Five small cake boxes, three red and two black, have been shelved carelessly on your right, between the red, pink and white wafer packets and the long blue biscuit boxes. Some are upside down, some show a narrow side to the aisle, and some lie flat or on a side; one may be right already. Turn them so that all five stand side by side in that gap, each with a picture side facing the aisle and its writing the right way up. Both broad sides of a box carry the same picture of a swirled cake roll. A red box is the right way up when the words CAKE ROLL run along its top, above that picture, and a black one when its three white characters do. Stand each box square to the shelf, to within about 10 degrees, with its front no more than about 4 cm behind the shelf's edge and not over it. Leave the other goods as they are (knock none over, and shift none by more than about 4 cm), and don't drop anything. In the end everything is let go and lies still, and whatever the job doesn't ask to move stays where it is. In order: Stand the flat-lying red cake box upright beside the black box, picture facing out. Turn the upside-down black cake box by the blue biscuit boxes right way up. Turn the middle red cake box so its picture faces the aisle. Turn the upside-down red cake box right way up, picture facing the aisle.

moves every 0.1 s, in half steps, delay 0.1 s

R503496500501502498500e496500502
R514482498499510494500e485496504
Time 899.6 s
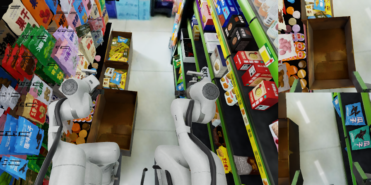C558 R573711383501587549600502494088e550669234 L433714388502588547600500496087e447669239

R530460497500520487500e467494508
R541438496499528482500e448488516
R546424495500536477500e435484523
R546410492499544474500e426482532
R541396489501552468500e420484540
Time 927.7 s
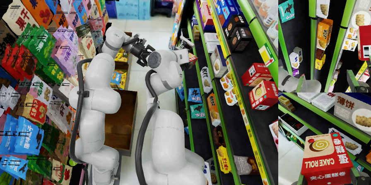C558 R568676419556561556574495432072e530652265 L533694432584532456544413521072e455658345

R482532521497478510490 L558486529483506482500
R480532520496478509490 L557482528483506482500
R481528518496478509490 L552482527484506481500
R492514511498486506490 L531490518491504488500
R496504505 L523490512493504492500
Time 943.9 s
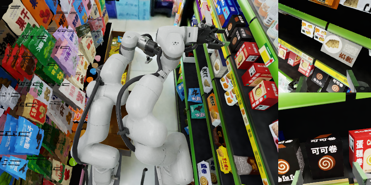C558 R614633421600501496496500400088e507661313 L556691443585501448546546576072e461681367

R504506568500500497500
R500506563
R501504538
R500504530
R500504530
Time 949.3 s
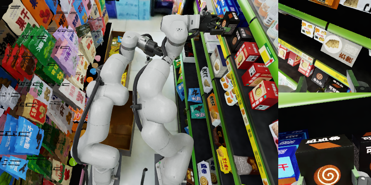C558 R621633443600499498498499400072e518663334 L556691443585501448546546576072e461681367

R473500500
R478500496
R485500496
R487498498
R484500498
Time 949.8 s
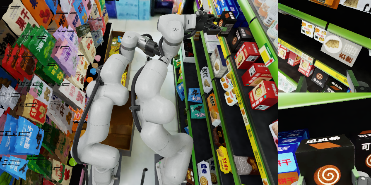C558 R616633443600500498498499400072e516663333 L556691443585501448546546576072e461681367

R484500498
R487500498
R494500498456500502490
R500502497410500503490
R501500498399500504490
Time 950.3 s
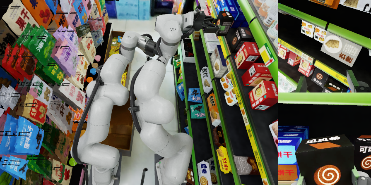C558 R614633443600499498498466406072e517662332 L556691443585501448546546576072e461681367

R500498497399500504490
R497500498398500503490
R497500498399500501490
R498500499400500503490
R500502500398502503490
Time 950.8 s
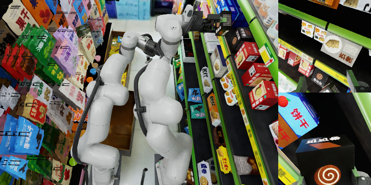C558 R614632443600499498499403476072e522658329 L556691443585501448546546576072e461681367

R498500499398502503490
R500500500399500501490
R500498500399500504490
R500500497399500504490
R498500499398500503490
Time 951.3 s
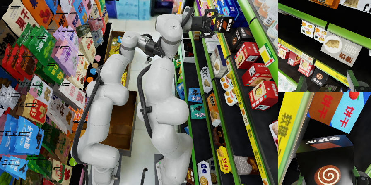C558 R614632443600500498501426567072e527655328 L556691443585501448546546576072e461681367

R498500499398500503490
R500502497400502503490
R500500500399500501490
R500500500443500502490
R501500498489500502490
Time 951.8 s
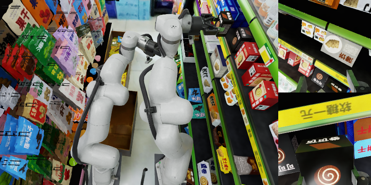C558 R614632443600500498502500600072e529653327 L556691443585501448546546576072e461681367

hold
R497504500
hold
hold
hold
hold
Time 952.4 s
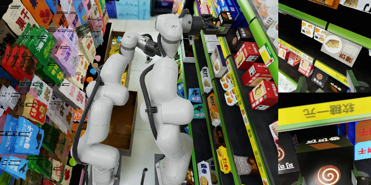C558 R614633443600500498502500600072e530653327 L556691443585501448546546576072e461681367

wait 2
R530504497497502498490
R555508497496502495490
R552508501
R538502503
R527500500
R536500499
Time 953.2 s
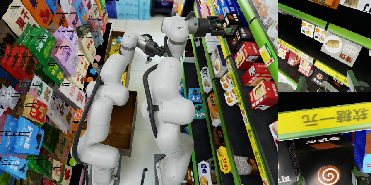C558 R624634442600498497503502600072e532653328 L556691443585501448546546576072e461681367

R534500501
R519500502
R513504502
R513506502
R516508502
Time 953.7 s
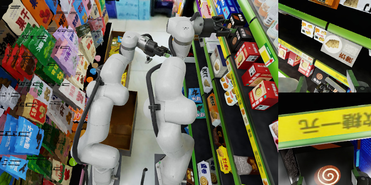C558 R630635442600498497503502600072e533653329 L556691443585501448546546576072e461681367

R513506502
R513506502
R509504502
R506504502500498500516
R502504501500498500516
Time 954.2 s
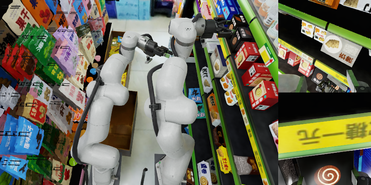C558 R632636442600498497503502600072e534653329 L556691443585501448546546576072e461681367

R502502501500500500516
R502500501500500500509
R502500501
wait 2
R469498504
R439496504
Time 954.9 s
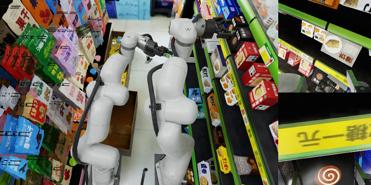C558 R631636443600497498502502600088e533653329 L556691443585501448546546576072e461681367

R444498501
R450500493
R453496489
R450496490
R469502464
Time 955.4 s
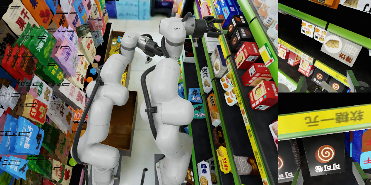C558 R615635441600497497503501600088e530652323 L556691443585501448546546576072e461681367

R499502439
R496504429500500503500
R489504432
R491500428
R498504426500502500500
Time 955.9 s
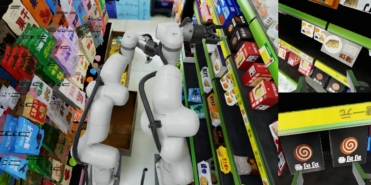C558 R614634425600498496504501600088e529648310 L556691443585501448546546576072e461681367

R500506427
R499506429
R500506430499500502500
R499506429
R497506430500502503500
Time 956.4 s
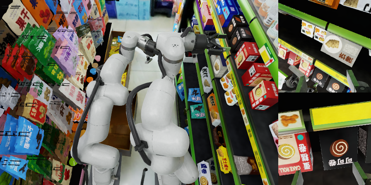C558 R613634407600498494506501600088e518651295 L556691443585501448546546576072e461681367

R499504429
R497506430
R500506430
R499506429500500503500
R497504430500500503482
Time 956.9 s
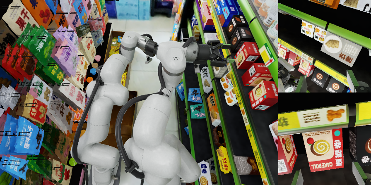C558 R613634388600499492508500600088e511657281 L556691443585501448546546576072e461681367

R499506432499502502482
R500506437499500502486
R500506460
R500504470
R503506470
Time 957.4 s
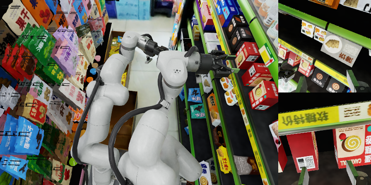C558 R612634375600499492508500600070e508662269 L556691443585501448546546576072e461681367

R501504466
R498504473499500502500
R500506480
R502506484
R502504484
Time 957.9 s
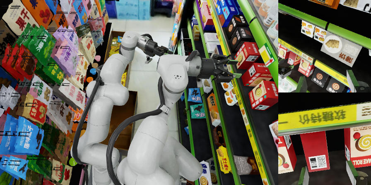C558 R612635368600499491509500600070e507665265 L556691443585501448546546576072e461681367

R499504484
R501504486
R500504487
R500504493
R501504498
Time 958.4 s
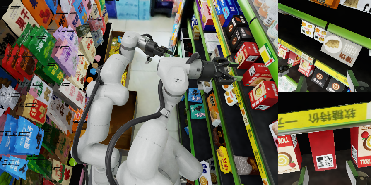C558 R612635365600499491509500600070e506667262 L556691443585501448546546576072e461681367

R503504500
hold
hold
hold
hold
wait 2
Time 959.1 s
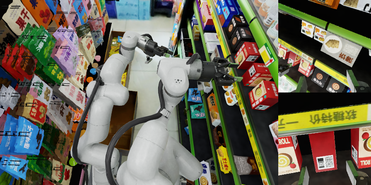C558 R612635365600500491509501600070e506667262 L556691443585501448546546576072e461681367

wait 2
R522504497500502500500
R544510491
R538506496
R532502501
R526498499
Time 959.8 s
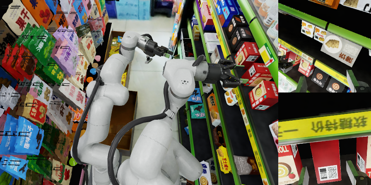C558 R619636364600500490510501600070e507666263 L556691443585501448546546576072e461681367

R534500498
R530500500
R523500500
R520500500
R517500500
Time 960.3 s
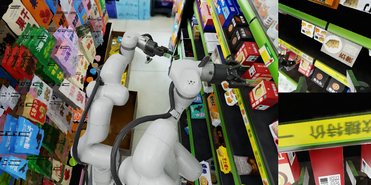C558 R626637363600500490510501600070e508664264 L556691443585501448546546576072e461681367

R514498501
R517498500
R513500502
R510500503502502501460
R507498500503502500460
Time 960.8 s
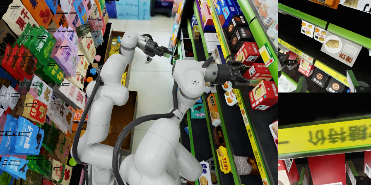C558 R629637363600500490510501600067e509663265 L556691443585501448546546576072e461681367

R506496499500502500460
R502498501500500500460
R500498503500500500460
R502498501500500500460
R502498501500502500460
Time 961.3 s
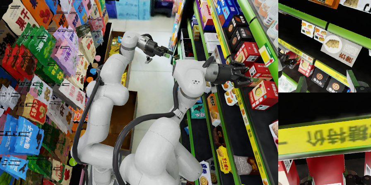C558 R629637363600500490510500600045e509663266 L556691443585501448546546576072e461681367

R502498501500500500460
hold
hold
R477486500 L500500500540500477500
R455472503 L500500500578502453500
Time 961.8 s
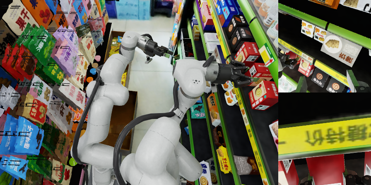C558 R629636363600500490510500600045e509663265 L556691443585501448549532581072e461681367

R431478505 L502504501574502455500
R428496506 L502504501559502465500
R430506507 L500504503555500467500
R456502502 L499502502533500480500
R455500503 L500504500533500480500
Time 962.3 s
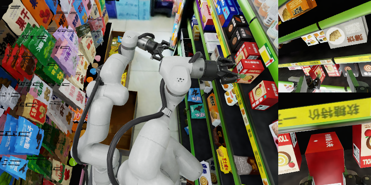C558 R612633365600500490510500600045e507666262 L556691443585501448550470581072e461681367

R446500505 L500502500551502469500
R421500508 L500502500558500466500
R450502500 L500502503533500480500
R465514514507498508490 L500504500537500478500
R462524531515496514490 L500502500559502465500
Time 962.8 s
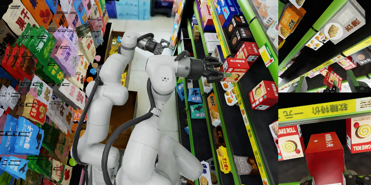C558 R599634366600502491509498600045e506668261 L556690443585501447537427558072e461681367

R448522536515494514490 L500504500555500467500
R462530537518494516490 L498496499525502484500
R479544544524490521490 L496490495504502495500
R482550554528488523490 L497490498
R480546553528488523490 L497498500
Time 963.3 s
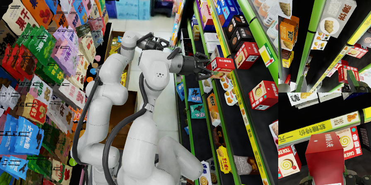C558 R590644379598521503502477597045e508665263 L556689442585500447524411538072e460681367

R481544551528488523490
R481544551528488523490
R481546551528488523490
R481548551526488525490
R483548552528488523490
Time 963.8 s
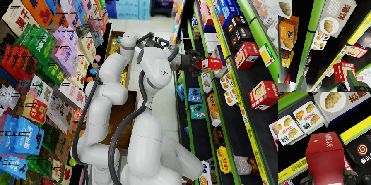C558 R585654391591537519500455589045e512662263 L556689442585500447524411539072e460680367

R483546552528488523490
R481546551528488523490
R481546548528488523490
R481546551528488523490
R481548551528488523490
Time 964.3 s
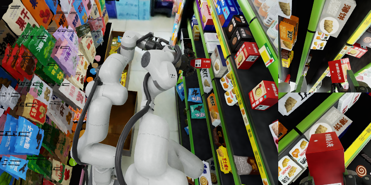C558 R580667406578548541504432573045e517659263 L556689442584500447524411539072e460681367

R481546551528488523490
R481546551528488523490
R481548551528488523490
R480546553528486523490
R482542547526488522490
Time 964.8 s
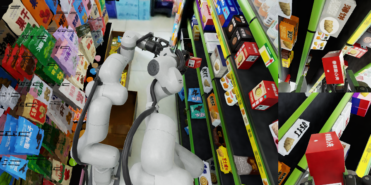C558 R575677419563550559512418556045e520657264 L556689442585500447524411539072e460681367

R484536538521490518490
R487528530518492513490
R494514518510496507490
R496512515508498506490
R494510515510498507490
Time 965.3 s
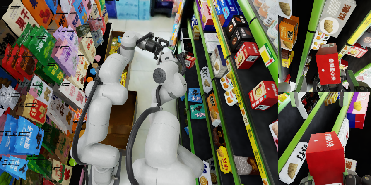C558 R572684426553548570519413545045e521655267 L556689442585500447524411538072e460681367

R494514518510496507490
R499514514506498505490
R495510514506498505490
R494510511506498505490
R497510510506496505490
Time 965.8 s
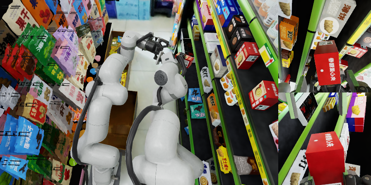C558 R571686429550546574522411540045e520654269 L556689442585500447524411538072e460681367

R499510512506496505490
R498506509
R500502503
hold
hold
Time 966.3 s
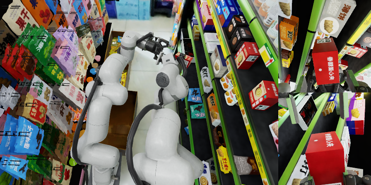C558 R571687431547545576524411538045e520654270 L556689442585500447524411539072e461679366

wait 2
L523498482501498498500
L549494465503494500500
L553494460503494500500
L541496469
L528502479
L522504487500498497460
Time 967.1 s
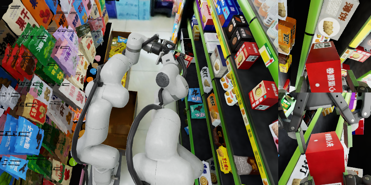C558 R571687431547545576524411538045e520654270 L566689435586500448523410538072e463673360

L516498492500498500460
L498498499500498500460
L496500499500500500460
R498500499500500500540 L498500499500500500460
R500498497500500500540 L498498499500500500460
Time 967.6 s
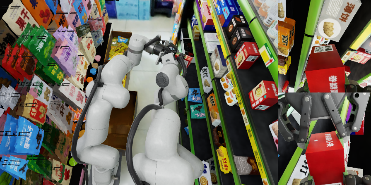C558 R570687430547545576524411538049e521655269 L568689434586500449523410538050e463672360

R491492486500500500540 L498500499500500500460
R485488476499500502535
R483488472499500502525
R492496484497500500515
R496498492498500499506
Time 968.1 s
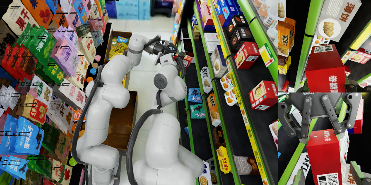C558 R568685426548545576524411538088e521656264 L568689434586501449523410538050e463672360

R495496494
R491494488
R492496487
R494496488
R496496489
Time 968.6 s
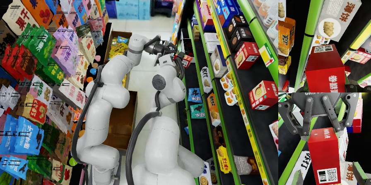C558 R566683424548545575523411538088e521657261 L568689434586500449523410538050e463672359

R496498492
R498500496 L500500500462500521490
L500500500423500545490
L502498501413500552490
L502496501412500554490
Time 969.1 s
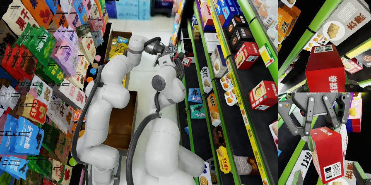C558 R566682423548545575523411538088e522658260 L568689434586500449545453576050e463672359

L502498501412500554490
L499500502412500554490
L499500502412500554490
L499498502410500553490
L502498501450500530490
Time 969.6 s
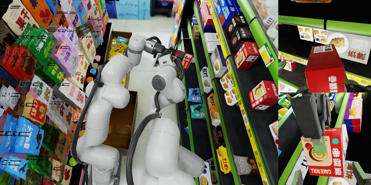C558 R566683423548545575523411539088e522658260 L568689434586500449546541579050e464672359

L502498501490500507490
hold
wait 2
R517506510504496498500
R533512520508492496500
R532512517507492498500
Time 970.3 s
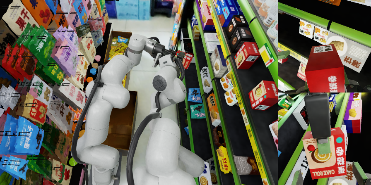C558 R568684424546543578522410537088e522657261 L568688434586501449545544578050e464672359

R518510519
R506506519
R510510523
R511506516
R506502512
